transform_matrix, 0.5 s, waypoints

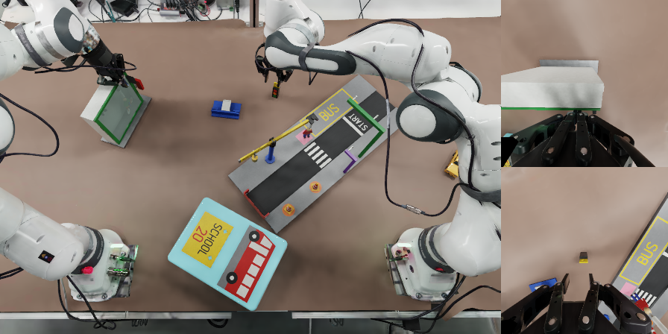R 588 -55 123, -7 2 -100, -38 -92 1, 43. L 536 458 189, -8 -20 -98, 94 -34 -1, 0. Camera -80 21 1045, 34 1 -94, 0 -100 -1
right matrix: 0.922 -0.380 -0.068 0.588 -0.380 -0.925 0.020 -0.055 -0.071 0.007 -0.997 0.123; gripper: 0.043
left matrix: 0.334 0.939 -0.079 0.536 0.918 -0.343 -0.199 0.458 -0.214 -0.006 -0.977 0.189; gripper: 0.000

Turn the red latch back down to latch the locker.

right matrix: 0.923 -0.380 -0.068 0.588 -0.379 -0.925 0.020 -0.055 -0.071 0.007 -0.997 0.123; gripper: 0.042
left matrix: 0.339 0.937 -0.080 0.525 0.917 -0.348 -0.194 0.430 -0.210 -0.007 -0.978 0.213
